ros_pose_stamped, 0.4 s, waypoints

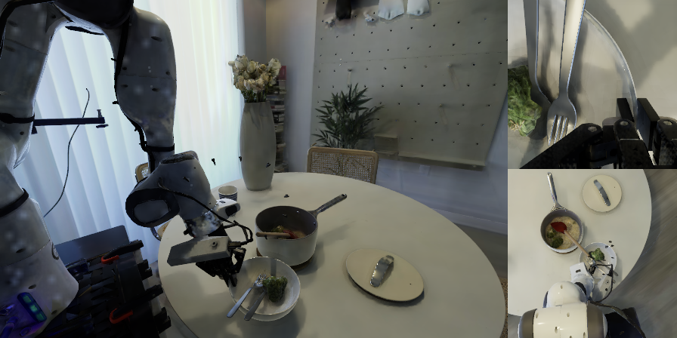R 382 -150 72, 22 -20 -95, -69 66 -30, 7. Camera 158 -586 559, 53 77 -35, 82 -58 -2
pose: {position: {x: 0.3819, y: -0.1498, z: 0.0718}, orientation: {x: -0.390, y: 0.909, z: -0.136, w: 0.063}}
gripper: {position: 0.0067}

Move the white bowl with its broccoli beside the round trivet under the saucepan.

pose: {position: {x: 0.3686, y: 0.0139, z: 0.0836}, orientation: {x: -0.179, y: 0.971, z: -0.155, w: 0.027}}
gripper: {position: 0.0001}
